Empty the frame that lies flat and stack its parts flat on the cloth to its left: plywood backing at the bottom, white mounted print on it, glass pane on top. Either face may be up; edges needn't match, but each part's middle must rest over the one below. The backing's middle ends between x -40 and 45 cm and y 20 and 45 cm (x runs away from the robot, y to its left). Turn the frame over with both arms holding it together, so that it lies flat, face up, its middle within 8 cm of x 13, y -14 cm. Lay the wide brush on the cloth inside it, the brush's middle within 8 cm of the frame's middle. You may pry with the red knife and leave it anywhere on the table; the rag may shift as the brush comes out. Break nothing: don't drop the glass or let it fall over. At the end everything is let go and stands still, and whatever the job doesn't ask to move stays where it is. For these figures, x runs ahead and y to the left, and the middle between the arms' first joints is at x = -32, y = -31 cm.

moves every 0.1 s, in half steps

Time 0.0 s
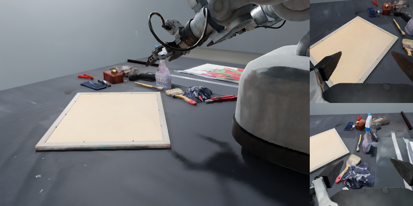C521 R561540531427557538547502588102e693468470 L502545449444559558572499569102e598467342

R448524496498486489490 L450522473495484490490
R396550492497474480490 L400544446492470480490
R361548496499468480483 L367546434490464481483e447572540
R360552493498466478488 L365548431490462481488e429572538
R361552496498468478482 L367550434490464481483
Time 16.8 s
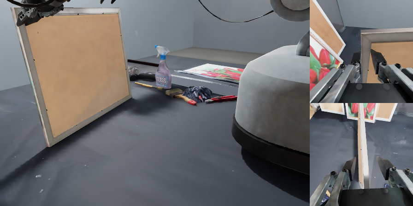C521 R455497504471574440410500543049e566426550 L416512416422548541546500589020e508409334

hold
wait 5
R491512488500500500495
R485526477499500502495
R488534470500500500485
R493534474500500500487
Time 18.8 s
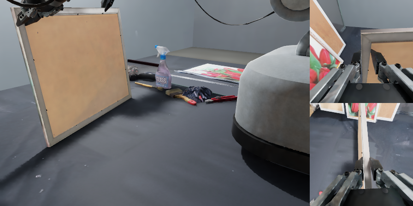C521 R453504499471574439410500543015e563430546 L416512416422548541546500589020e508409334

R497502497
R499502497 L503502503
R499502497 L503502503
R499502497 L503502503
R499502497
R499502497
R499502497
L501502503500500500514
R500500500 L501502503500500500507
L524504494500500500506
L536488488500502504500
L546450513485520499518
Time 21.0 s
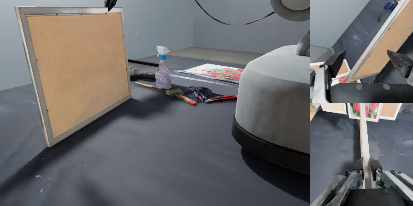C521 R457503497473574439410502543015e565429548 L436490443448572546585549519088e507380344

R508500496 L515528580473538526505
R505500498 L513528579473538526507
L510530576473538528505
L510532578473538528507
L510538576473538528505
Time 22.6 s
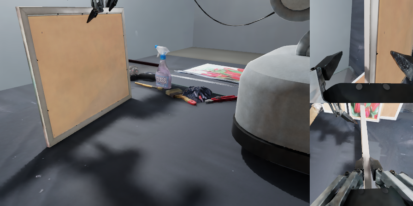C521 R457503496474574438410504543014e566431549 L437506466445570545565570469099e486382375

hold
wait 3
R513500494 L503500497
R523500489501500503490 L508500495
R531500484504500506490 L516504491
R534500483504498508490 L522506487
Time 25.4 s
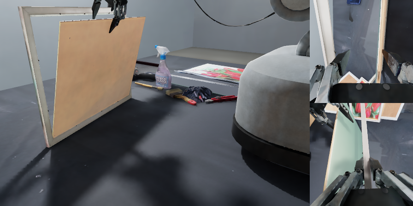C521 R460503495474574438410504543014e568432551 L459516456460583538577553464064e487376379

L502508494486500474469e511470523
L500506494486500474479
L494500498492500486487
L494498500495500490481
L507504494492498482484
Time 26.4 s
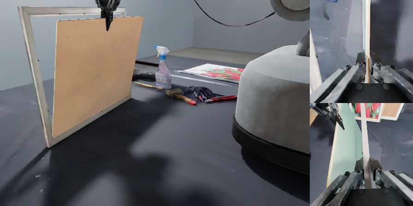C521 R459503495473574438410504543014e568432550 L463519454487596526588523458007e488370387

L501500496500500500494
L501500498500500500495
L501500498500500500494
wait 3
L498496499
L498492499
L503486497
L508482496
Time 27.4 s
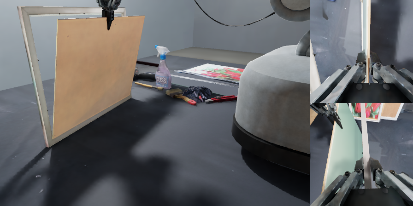C521 R459503495473574438410503543014e568432550 L464518452487596525588523458007e489369385

L510484489
L515486482
L524490458503498503494
L530494436
L535498423503500503494
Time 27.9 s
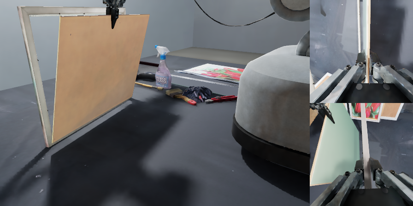C521 R459503495473574438410503543014e568432550 L470516440485596525587524458007e494367376

L537498422e537492428
L533498421503500503494e542490432
L528500417505500504494
L524502406505500504494
L519504396504500506494
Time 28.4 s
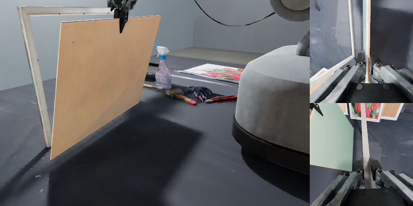C521 R459503495473574438410503543014e568432550 L478517418483594529586528457007e503363364

L510508386502502507494
L506510381502504507494
L504510378504504508494
L499510376504502508494
L499512374502502507494
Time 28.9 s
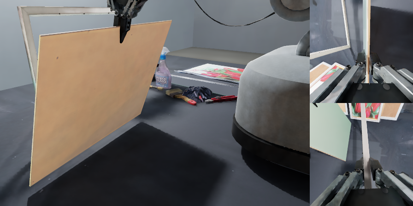C521 R459503495473574438410503543014e568432550 L481520390480592533581535453007e507361361

L499512376502502507494
L502512379501502509494
L503514382503502510494
L515520390505500510494
L526524399506500513494
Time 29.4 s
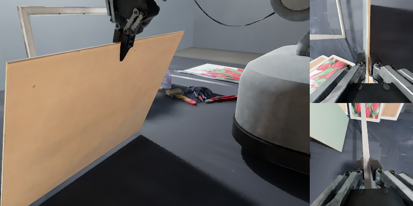C521 R459503495473574438410503543014e568432550 L485525362474589538576543452007e506370354

L535526415508500514494
L541530423507498515494
L541530428507498515494
L543530429507498515494
L545542440510498519494
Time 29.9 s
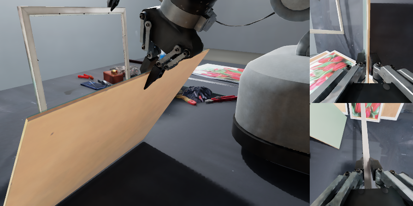C521 R459503495473574438410503543014e568432550 L497533346463581545570556456007e505390342

L548552450513498524494
L554562458514500526494
L554566456516502527494
L553572455518502528494
L553574455517502530494
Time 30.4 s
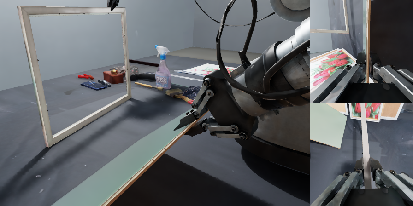C521 R459503495473574438410503543014e568432550 L510549338446562556554577467007e515428331

L547576458514500531494
L543578448515498535494e746606433
L547590430503494520508e720598459
L544596410489492507500e667582487
L528584417482492498514
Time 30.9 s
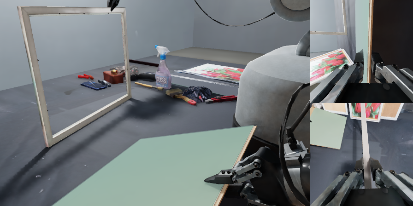C521 R459503495473574438410503543014e568432550 L522571331439552560546585473014e552450323

L510570457487500495496
L506564479489496496506
L506562479487490495505
L500552483485482499516e533510504
L495540485482478502514e531494497
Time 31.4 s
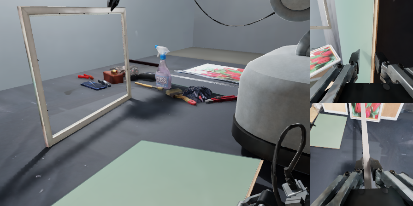C521 R459503495473574438410503543014e568432550 L524587326437562548552579467030e559460327

L491528488483476505513
L495524492485480505506
L499516497490486503506
L498508499493490502500
L499500497496494500500
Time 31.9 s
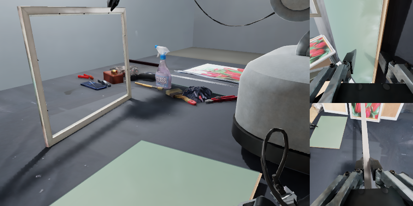C521 R459503495473574438410503543014e568432550 L523592324431564532555576466043e563458326

hold
L497496497
L498498495
L498496495
L498496495
L497498497
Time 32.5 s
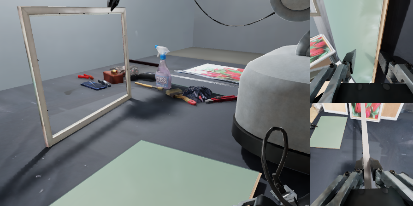C521 R459503495473574438410503543014e568432550 L523592324430564532555576466043e563458326

hold
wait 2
L508500495
L519500490
L530502488
L536502490
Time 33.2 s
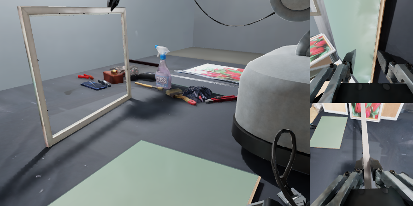C521 R459503495473574438410503543014e568432550 L526592322430564531554577466043e564458326

L536502490
L536502490
L524464498
L509422510
L459420564511508483500
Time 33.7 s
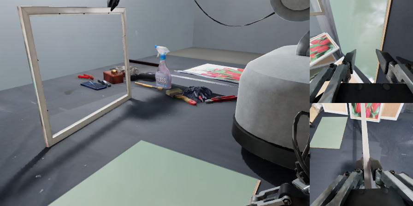C521 R459503495473574438410503543014e568432550 L527582321431565532555576465043e560448322

L426442620522512470500
L390452654529516468500e356406496
L397462658528516464500e368422518
L395464653526516465505
L389460651527518467505
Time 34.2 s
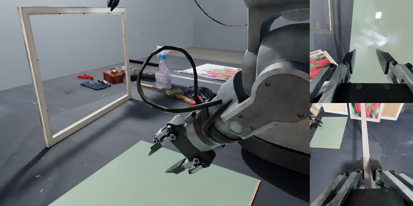C521 R459503495473574438410503543014e568432550 L499571355458572554572563472045e526426324

L391458647526516465505
L386454641523516466500
L385436634520516469500
L381422620515516471500
L385400605507514470500
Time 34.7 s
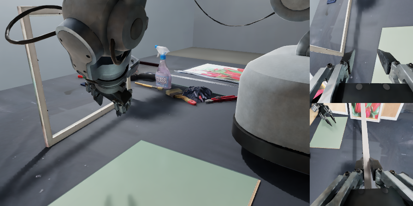C521 R459503495473574438410503543014e568432550 L471555388488571570586542471048e508416334

L387384593501512473500
L402370575494514475505
L412362559492512476505
L416354544487510478506e475424544
L420354537484510479500e484442537
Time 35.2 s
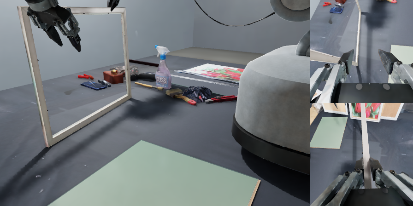C521 R459503495473574438410503543014e568432550 L448521405513575564591517462054e497397348

L418348538484510479500
L413346539484508479500
L416394544482506485500e453486576
L419442551480504491500e447506587
L439494556483500494500
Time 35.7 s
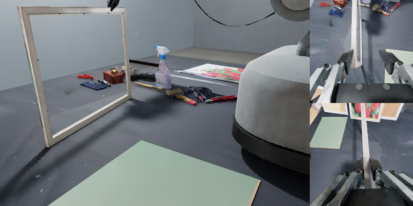C521 R459503495473574438410503543014e568432550 L428493419527581552590498457055e487390365

L448524555483500500500
L480548525489500500500
L499550508
L510548495
L513542500
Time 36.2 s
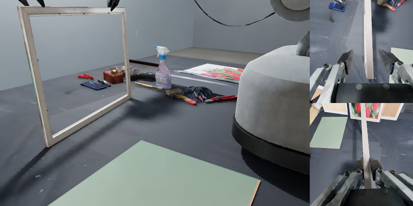C521 R459503495473574438410503543014e568432550 L424503426526584548590496457055e481394376

L510534502499500497479
L511526500499500497479
L506516496498500499465
L504510495498502499476
L505506493499502497471
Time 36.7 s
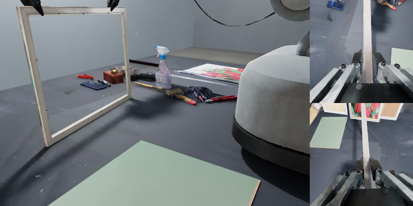C521 R459503496473574438410503543014e568432550 L425507427527584548590495457016e480396378

L503504492500500500482e502508490
L500502494500500500487e502504488
L500502494500498500487
L500502494498498499487
L500502494
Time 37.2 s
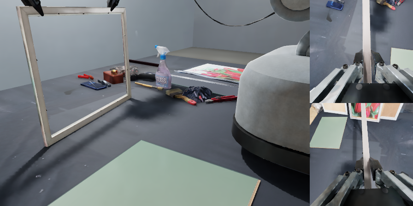C521 R459503496473574438410503543014e568432550 L425507427527584548590495457014e480396377

L500502496
L500502496
L500502496
L500502496
L500500496
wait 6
R515498493503500503490 L514498492502500505490
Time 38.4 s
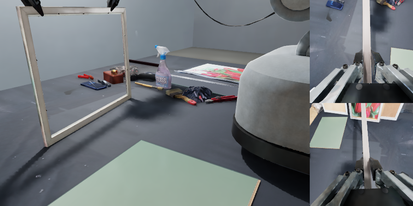C521 R460503495473574438410503543014e570432552 L426507426526584547590496457014e482396374

R530494488504500508490 L529494485505500510490
R556490482507500515490 L551488483510502514490
R569486481510502521490 L561484484512502519490
R586498480514502526490 L575494487514504524490e585492367
R594512481517504530490 L578506490517506530490e595516364
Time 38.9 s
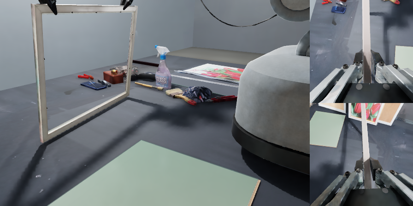C521 R474502490458572445412482544014e589434563 L438506421511583554588517456014e495389353

R595526486517506530490 L576518502519508530490
R589534490517508530490e616538528 L566524507517508530490
R580542491517510530490e605542515 L557532506517508530490
R576548490517510530490 L551538506518510528490
R568558489517510530490 L543548505518510528490
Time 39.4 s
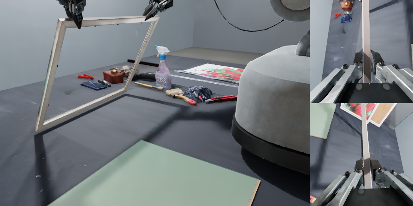C521 R493512488434564461425451545014e614443568 L451515423493574567575549455014e506392340

R562566489518510528490 L539556504519510528490
R558574487518510526490 L536564500520508527490
R554578486518510526490 L534568500519508524490
R549588482518508528490 L532576495519506524490
R546594479519506528490 L532584488520506527490
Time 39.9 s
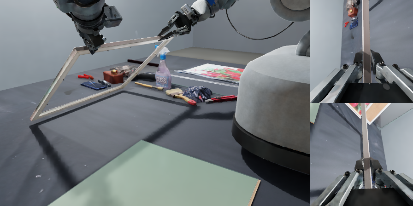C521 R505530484416549477446425538014e625457563 L458532423480556580554574461014e508411335

R546606472520506527490e524588447 L535596479520504527490
R547612470520504527490e522596435 L538602473521502525490
R548622467518504526490 L542612466521500525490
R548624467520502527490 L544614463520498527490
R534616470519498505514 L535612468504500518514
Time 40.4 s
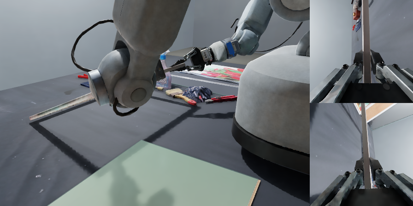C521 R517558477406532486466409524015e627478548 L469559417471536589532591474015e518446334

R519606477520494486507 L524608475486502508507
R506588483520494482514e486528467 L507590486482504508513
R507586488521494482509e489528466 L505584487481504510508
R503578492522496480517 L505578493481504510516
R496570492525496479512 L501570496479504510512
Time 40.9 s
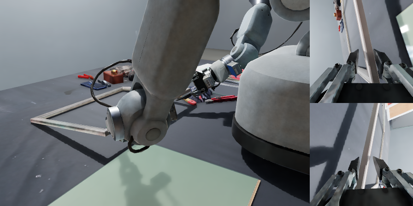C521 R521582473415551489449414504035e623484540 L473583414471548583523588458035e523462339

R491554495521494482513 L497554501482502508513
R489542494516494487507 L497542503485502507507
R489526500509498493500e498512482 L497528503492502504500
R492514499e516516480 L495514502
R505506504 L498502489
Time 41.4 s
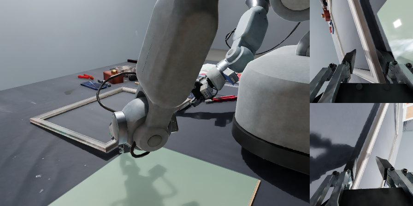C521 R521591471420559491441420494044e619487536 L474592414470553579518585450044e524466342

R516500508 L504496478
R523494508 L508492471
R524492505 L508490467
R525492503e543502499 L505486468
R525490501e548502496 L508484471
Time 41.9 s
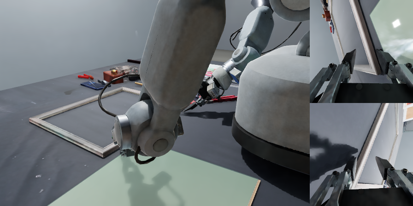C521 R528591472420559491441419493044e625487537 L476590407470553579518585450044e525464340

R514494503 L504488482
R499494502 L500494494
R492494504 L495494502
R492494504 L495494502
R492494504 L496494500
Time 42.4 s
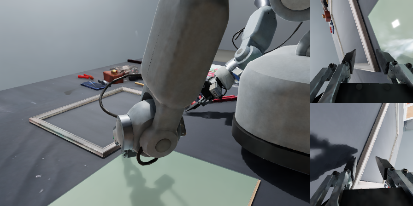C521 R529591472420559492441420494044e628487537 L477590406470554579519584450044e525463339

R495496502 L496494500
R497496501 L496496499
hold
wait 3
R496460505499502502510 L501470498
R493420508499502502510 L501440496
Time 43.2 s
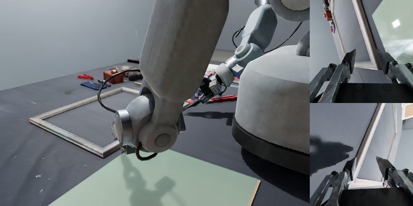C521 R528586474419559493441419495049e630486538 L476585405470554579519584450044e524458337

R472418541483526506517 L504422495
R455434571466550511512e577510475 L511420500
R453456593461560513517e585524448 L516418497
R458464597459564513512 L513418494
R467476590460564511514 L515418495
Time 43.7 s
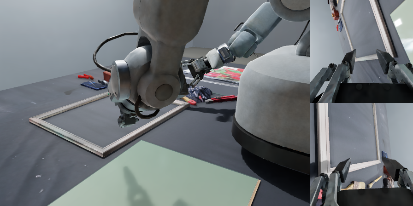C521 R517571494416552515458420543073e644488532 L476565402469554579519584450044e517437331

R472478575461562513509 L515416495
R491490559461562513509e536538407 L513450500
R502500552459564513506e534536395 L509486503
R516512544458564510507 L506500502
R519512541460562511505 L502502501
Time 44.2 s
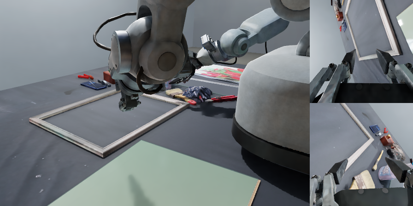C521 R516569509426552542503440580085e650496510 L477556402470554579519584450044e513427331

R522512540459564513506
R520512537459564513500
R521514535462562511505
R521514535462560511500
R526522529464556510500
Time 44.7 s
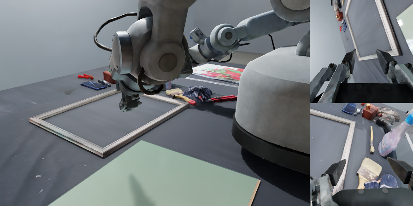C521 R521572519447563557554473580092e648500487 L478557402470553579519584450044e513427331

R530526524469552510500e478506462
R533532514469546508500e481504482
R527530512474540507500
R524530509475540510500
R531536507474542507500e485502488
